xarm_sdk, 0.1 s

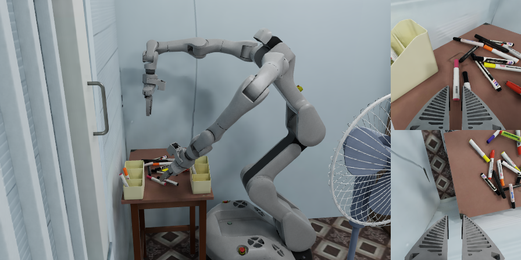R 619 -297 228, 8 4 -100, 21 98 6, 32. L 545 199 41, 49 -50 -72, -71 -70 0, 27. Camera 559 1782 870, -10 -93 -34, -99 11 0
right.set_servo_cartesian([618.6, -297.0, 228.1, 176.7, 4.0, 167.6])
right.set_gripper_position(225)
left.set_servo_cartesian([544.9, 198.7, 41.0, 179.7, -44.0, -45.2])
left.set_gripper_position(190)

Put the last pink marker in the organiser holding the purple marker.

right.set_servo_cartesian([618.7, -297.0, 228.0, 176.6, 4.0, 167.6])
left.set_servo_cartesian([544.8, 195.5, 26.1, 179.5, -43.7, -45.1])
